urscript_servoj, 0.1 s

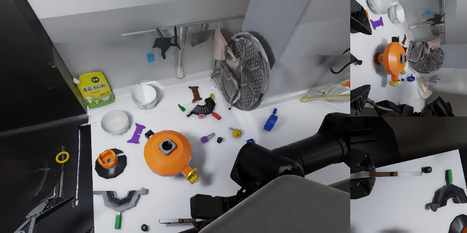R joints -69 -46 84 -144 -109 61 -45, 198 -1 70, 11 45 -89, 97 -26 -1, 10. L joints 30 18 53 -139 25 32 -88, 281 280 224, 48 -84 -27, -87 -49 -1, 92. Camera 143 81 766, 54 -15 -83, -26 -97 0
servoj([-1.1968, -0.8004, 1.4640, -2.5120, -1.8950, 1.0644, -0.7875]) # right
rq_move(228) # right
servoj([0.5179, 0.3132, 0.9191, -2.4198, 0.4402, 0.5572, -1.5273]) # left
rq_move(0) # left

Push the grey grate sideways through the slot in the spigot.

servoj([-1.2174, -0.7944, 1.4550, -2.5161, -1.9193, 1.0662, -0.8024]) # right
rq_move(255) # right
